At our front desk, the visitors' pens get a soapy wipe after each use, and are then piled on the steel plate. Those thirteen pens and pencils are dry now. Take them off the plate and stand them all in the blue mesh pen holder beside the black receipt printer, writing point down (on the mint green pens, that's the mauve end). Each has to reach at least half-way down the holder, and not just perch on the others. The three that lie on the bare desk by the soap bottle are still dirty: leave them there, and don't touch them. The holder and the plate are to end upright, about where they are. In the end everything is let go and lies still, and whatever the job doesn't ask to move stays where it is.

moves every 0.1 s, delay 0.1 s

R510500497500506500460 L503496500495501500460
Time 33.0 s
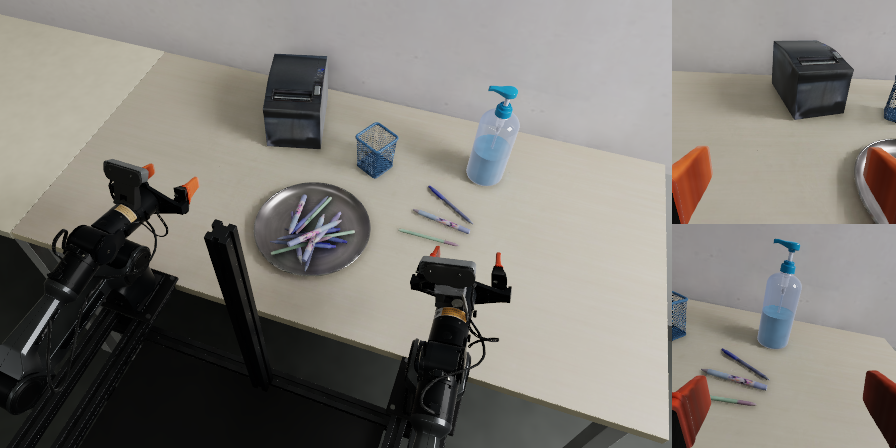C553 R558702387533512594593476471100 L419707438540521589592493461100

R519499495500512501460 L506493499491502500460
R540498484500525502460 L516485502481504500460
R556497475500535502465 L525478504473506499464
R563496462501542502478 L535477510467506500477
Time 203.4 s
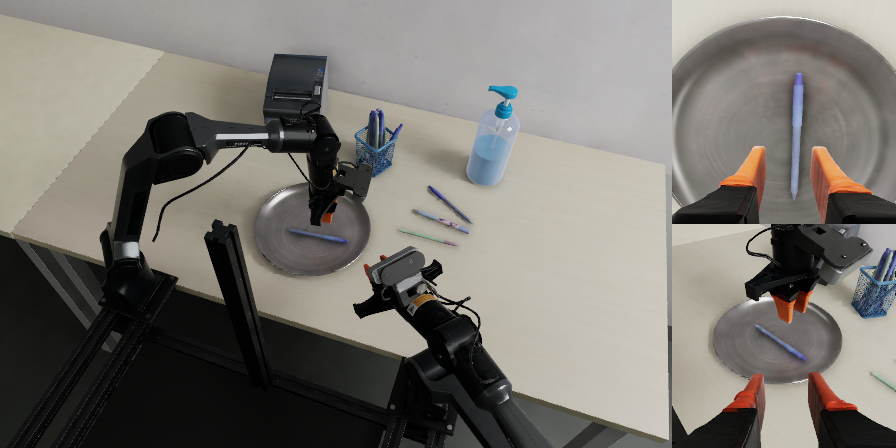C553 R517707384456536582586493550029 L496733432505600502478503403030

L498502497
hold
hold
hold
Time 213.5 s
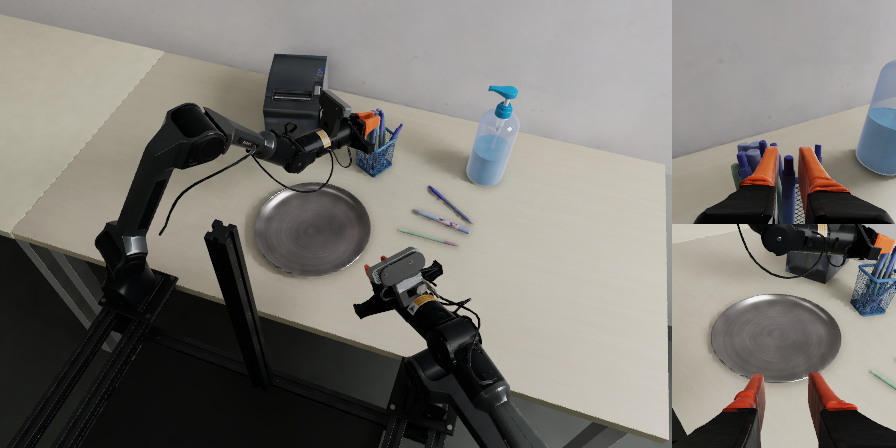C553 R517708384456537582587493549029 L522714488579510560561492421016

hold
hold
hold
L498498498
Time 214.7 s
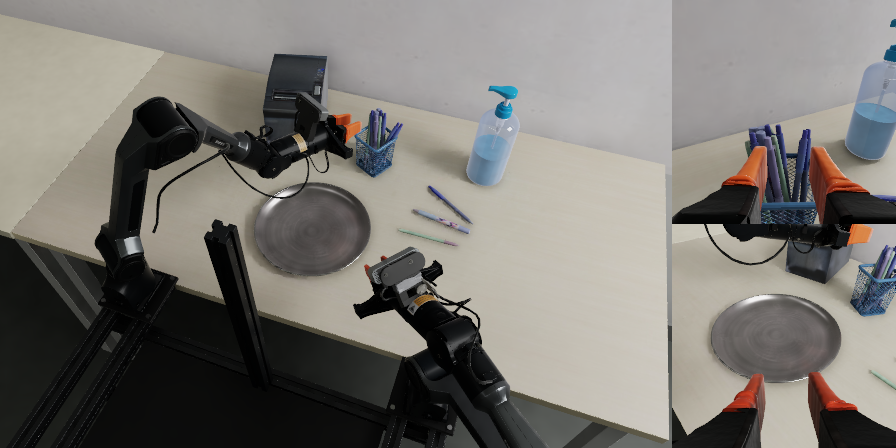C553 R517708384456537582587493549029 L508708477579511560561492421028

L474483481
L485489490
L492493496
L497494499
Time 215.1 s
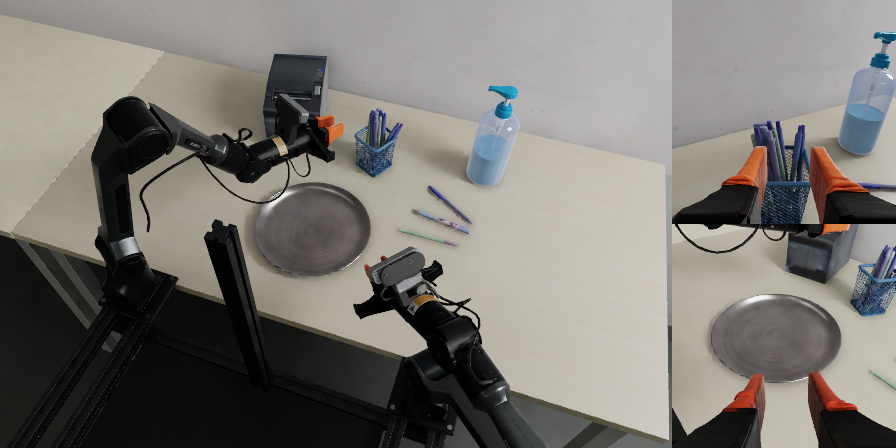C553 R517708384456537582587493549029 L501704471579510560561492421028

L498495500
L497495500
L498496500
L499497500
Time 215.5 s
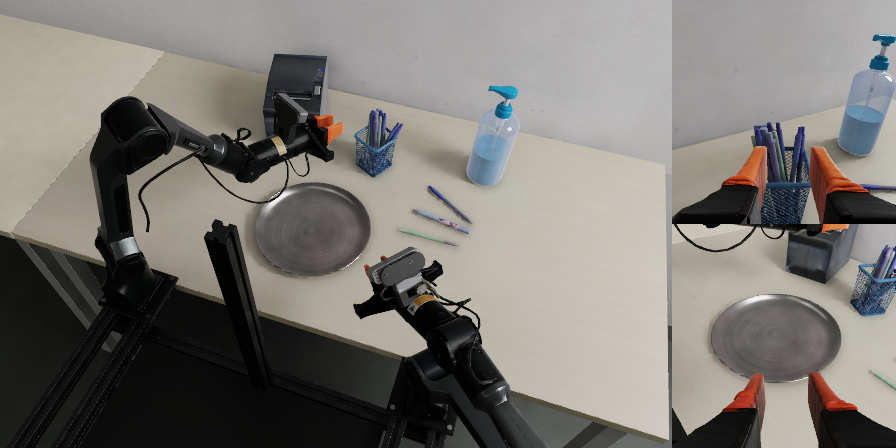C553 R517708384456537582587493549029 L501703471579510560561492421028

hold
hold
hold
hold
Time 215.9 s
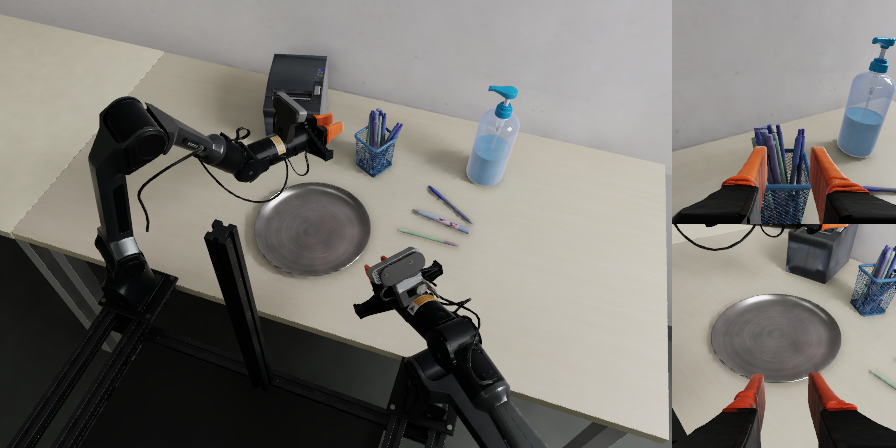C553 R517708384456537582587493549029 L500702471579509560561492421028

hold
hold
hold
hold
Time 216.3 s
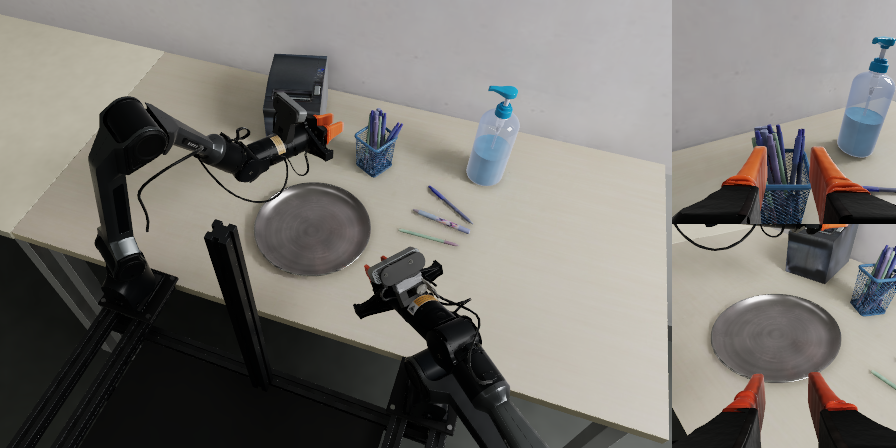C553 R517708384456537582587493549029 L500702471579509560561492421028

hold
hold
hold
hold
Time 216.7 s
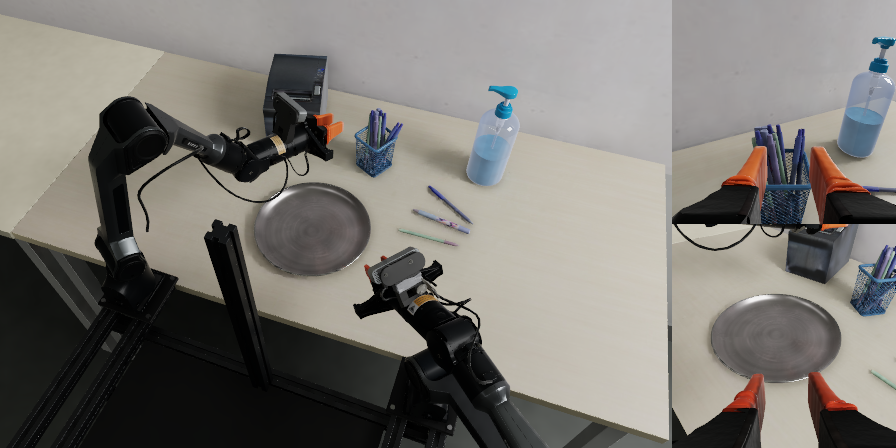C553 R517708384456537582587493549029 L500702471579509560561492421028

hold
hold
hold
hold
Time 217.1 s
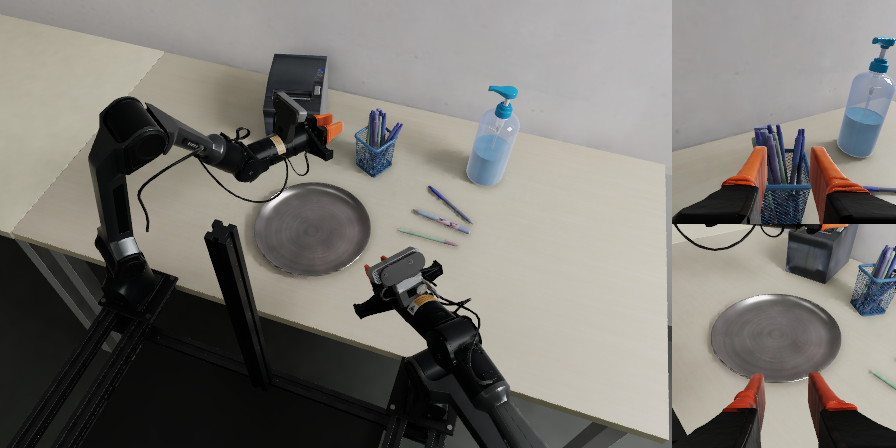C553 R517708384456537582587493549029 L500702471579509560561492421028

done
